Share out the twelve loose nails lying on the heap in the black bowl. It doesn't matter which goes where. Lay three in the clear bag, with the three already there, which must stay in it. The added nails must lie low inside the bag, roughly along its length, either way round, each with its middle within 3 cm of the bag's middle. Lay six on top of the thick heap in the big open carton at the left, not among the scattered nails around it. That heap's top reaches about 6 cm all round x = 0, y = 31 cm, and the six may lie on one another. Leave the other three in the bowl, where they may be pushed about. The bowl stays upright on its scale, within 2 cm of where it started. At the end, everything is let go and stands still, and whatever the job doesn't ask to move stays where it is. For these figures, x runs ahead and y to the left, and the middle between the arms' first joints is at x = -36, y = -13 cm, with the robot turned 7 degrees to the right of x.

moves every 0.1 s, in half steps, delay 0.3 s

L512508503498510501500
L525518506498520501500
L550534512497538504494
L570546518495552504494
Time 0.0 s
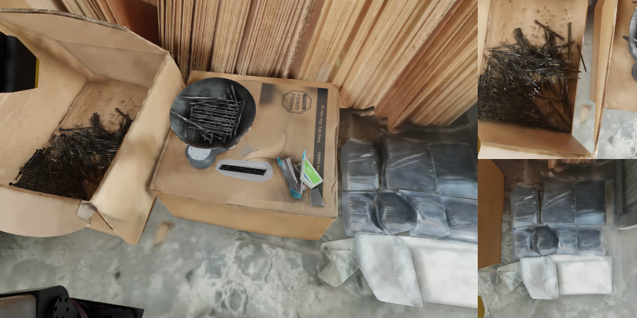C562 R592562291505589545599500489095 L416562317505588547599500489094

L583550521497562504492
L584550525497566504495
L584552525497566504494
L585550527498568501500
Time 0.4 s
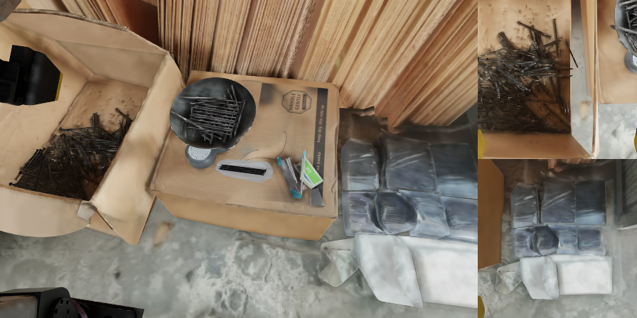C562 R592562291505589545599500489095 L423567318511590543596502472088

L586550524498568501493
L587550521498568501495
L588550519498568501493
L587552517496570502500
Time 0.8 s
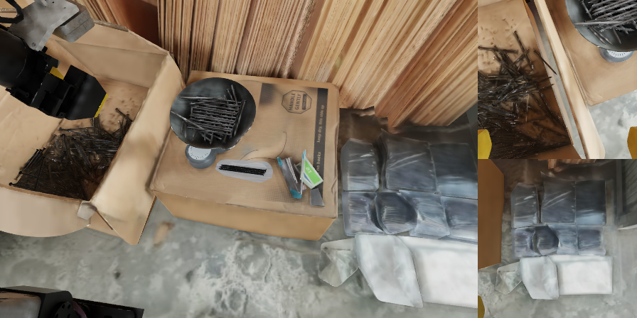C562 R592562291505589545599500489095 L436576322521592534582503443080

L585552518496570502494
L587550517496570500500
L588542519497570499494
L589536520499570498495
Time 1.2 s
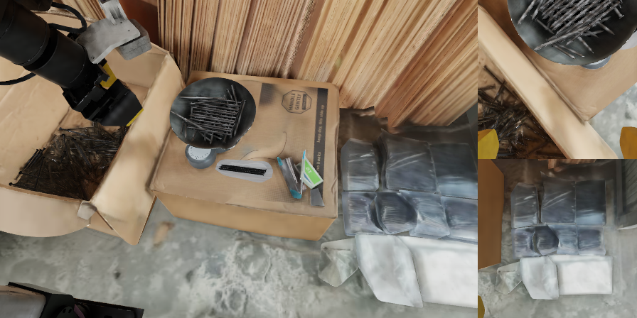C562 R592562291505589545599500489095 L449585325528593523559502419071

L580530516498564496494
L570530509498558496500
L554522503496546497500
L546514499496538495500
